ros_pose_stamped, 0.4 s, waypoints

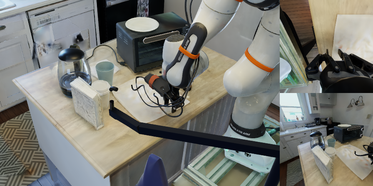R 315 58 43, 0 -1 -100, 99 -17 1, 46. Camera -313 879 924, 55 -56 -62, -71 -71 0
pose: {position: {x: 0.3147, y: 0.0577, z: 0.0428}, orientation: {x: 0.764, y: 0.645, z: -0.003, w: 0.006}}
gripper: {position: 0.0459}

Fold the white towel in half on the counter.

pose: {position: {x: 0.3157, y: 0.0589, z: 0.0048}, orientation: {x: 0.770, y: 0.638, z: -0.002, w: 0.001}}
gripper: {position: 0.0457}
